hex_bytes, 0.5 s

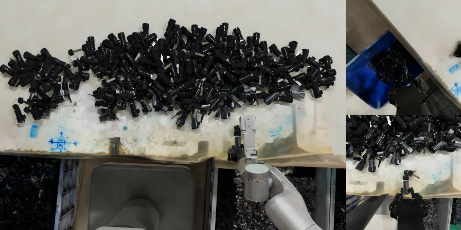R 200 1251 -4, -2 94 34, 100 0 4, 28. L -576 1287 -98, -14 96 24, 67 -8 73, 23. Camera 1292, -1 100 8, 100 1 0

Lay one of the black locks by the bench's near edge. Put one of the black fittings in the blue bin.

7A683A8217BD80E8C0FFF6A074BAB47D484A802FFF
